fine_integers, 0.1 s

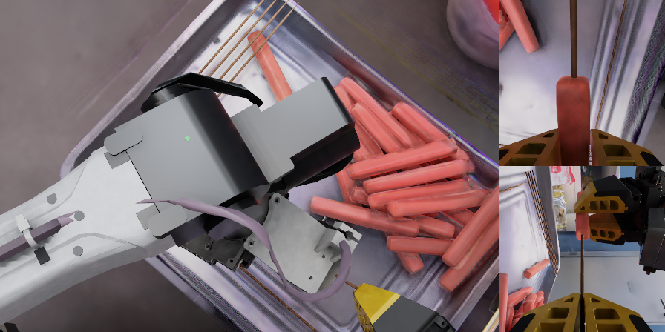R 229 -76 382, 36 93 0, 1 0 100, 1. L 245 54 383, 7 -9 -99, -99 9 -8, 17. Camera 146 2 1001, 23 11 -97, 43 -90 0
22865,-7647,38158,3828,20235,20214,122,24526,5425,38304,21055,-23149,1776,1678

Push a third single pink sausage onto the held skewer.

22871,-7649,38158,3832,20233,20212,0,24607,5571,38305,21128,-23295,1778,1563
